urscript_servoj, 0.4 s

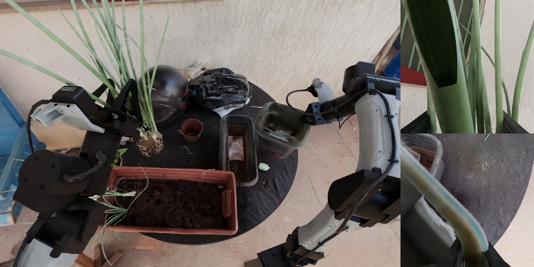R joints -35 101 112 -81 -21 -27, 345 -477 267, 46 12 -88, -4 -99 -15, 14. L joints -39 80 83 19 -9 -11, 360 53 541, 81 -46 36, -55 -80 24, 51. Camera 37 -3 800, 55 -17 -82, -30 -95 0
servoj([-0.6139, 1.7708, 1.9501, -1.4132, -0.3693, -0.4680]) # right
rq_move(218) # right
servoj([-0.6794, 1.4024, 1.4461, 0.3302, -0.1581, -0.1979]) # left
rq_move(124) # left

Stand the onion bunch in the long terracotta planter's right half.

servoj([-0.6940, 1.9076, 2.0082, -1.3670, -0.4356, -0.5635]) # right
rq_move(255) # right
rq_move(134) # left
